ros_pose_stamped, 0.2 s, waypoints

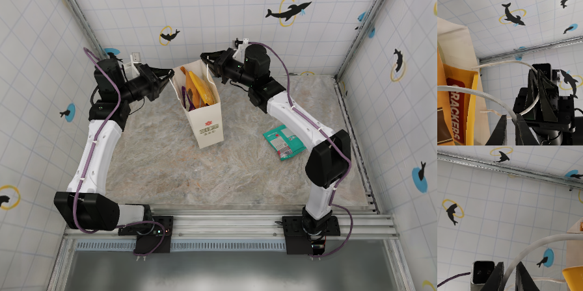R 438 66 420, 53 85 2, 16 -8 -98, 7. L 380 171 410, 67 -73 -16, -9 -29 95, 7. Camera -174 0 943, 49 3 -87, 1 -100 -3
right_pose: {position: {x: 0.4381, y: 0.0660, z: 0.4198}, orientation: {x: -0.688, y: 0.134, z: -0.259, w: 0.665}}
right_gripper: {position: 0.0074}
left_pose: {position: {x: 0.3802, y: 0.1714, z: 0.4103}, orientation: {x: 0.739, y: 0.179, z: 0.313, w: 0.568}}
left_gripper: {position: 0.0065}

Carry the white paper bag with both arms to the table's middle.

right_pose: {position: {x: 0.4345, y: 0.0359, z: 0.4129}, orientation: {x: -0.695, y: 0.119, z: -0.233, w: 0.670}}
right_gripper: {position: 0.0000}
left_pose: {position: {x: 0.3739, y: 0.1376, z: 0.4005}, orientation: {x: 0.733, y: 0.208, z: 0.327, w: 0.559}}
left_gripper: {position: 0.0000}
